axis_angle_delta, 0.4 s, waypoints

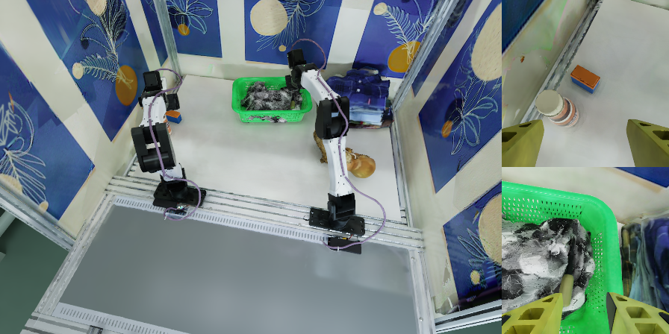R 569 -83 182, 69 0 -72, 22 -95 21, 33. L 306 443 205, 67 28 -69, 39 -92 0, 64. Camera -502 -85 981, 58 12 -81, 20 -98 0

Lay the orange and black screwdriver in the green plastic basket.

done
